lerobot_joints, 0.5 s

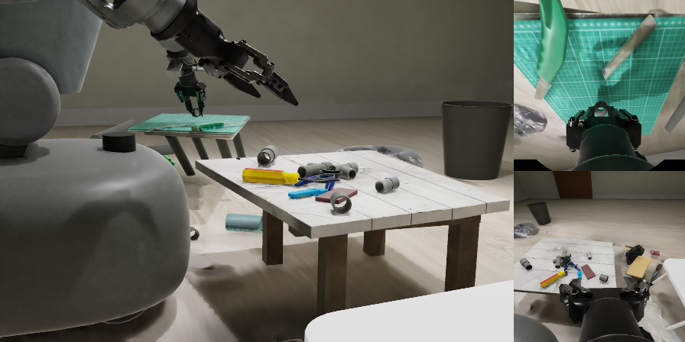R joints -111 78 73 135 16 -35 -42, 295 -337 389, 78 22 -59, 25 -97 -3, 97. L joints 140 5 -65 -83 41 7 37, 368 739 260, 28 53 -80, -87 49 1, 27. Camera 46 -1171 459, 25 95 -19, 97 -26 0
{"right_j1.pos": -111.0, "right_j2.pos": 78.2, "right_j3.pos": 73.1, "right_j4.pos": 135.1, "right_j5.pos": 16.1, "right_j6.pos": -35.1, "right_j7.pos": -42.5, "right_grip.pos": 100, "left_j1.pos": 140.4, "left_j2.pos": 4.9, "left_j3.pos": -65.3, "left_j4.pos": -82.6, "left_j5.pos": 41.3, "left_j6.pos": 7.0, "left_j7.pos": 37.4, "left_grip.pos": 28}

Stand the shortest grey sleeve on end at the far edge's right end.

{"right_j1.pos": -111.0, "right_j2.pos": 78.2, "right_j3.pos": 73.1, "right_j4.pos": 135.1, "right_j5.pos": 16.1, "right_j6.pos": -35.1, "right_j7.pos": -42.5, "right_grip.pos": 100, "left_j1.pos": 137.7, "left_j2.pos": 2.4, "left_j3.pos": -66.5, "left_j4.pos": -84.5, "left_j5.pos": 43.6, "left_j6.pos": 4.8, "left_j7.pos": 39.7, "left_grip.pos": 21}
